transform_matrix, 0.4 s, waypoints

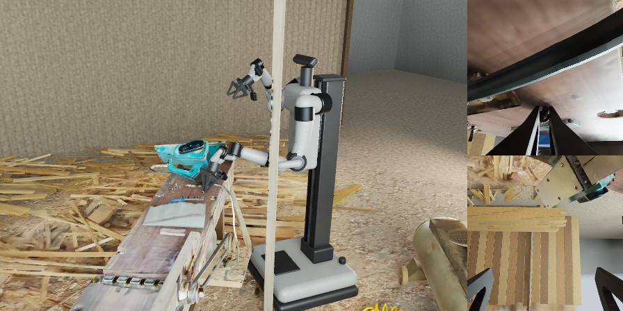R 282 -252 372, 80 0 -60, -1 100 -2, 89. L 528 87 13, 45 26 -85, -53 85 -2, 9. Camera 982 1775 818, -31 -89 -34, -94 33 0
right matrix: -0.604 -0.008 0.797 0.282 -0.018 1.000 -0.003 -0.252 -0.797 -0.016 -0.604 0.372; gripper: 0.089
left matrix: -0.718 -0.529 0.452 0.528 -0.463 0.848 0.258 0.087 -0.520 -0.024 -0.854 0.013; gripper: 0.009

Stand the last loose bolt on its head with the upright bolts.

left matrix: -0.717 -0.531 0.451 0.528 -0.464 0.847 0.259 0.089 -0.520 -0.024 -0.854 0.012; gripper: 0.000
